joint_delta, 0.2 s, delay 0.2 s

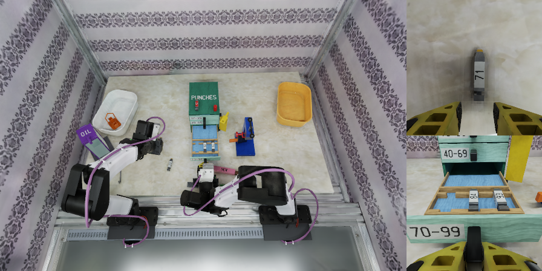R joints 85 115 45 12 78 57, 196 8 62, 99 1 -17, 1 -100 0, 12. L joints -15 79 37 -19 -2 -3, 302 236 52, 49 -8 -87, -18 -98 -2, 28. Camera -162 3 957, 49 1 -87, -1 -100 -2

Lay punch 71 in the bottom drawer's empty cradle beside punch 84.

R500500500500500500488 L501505493526514506501
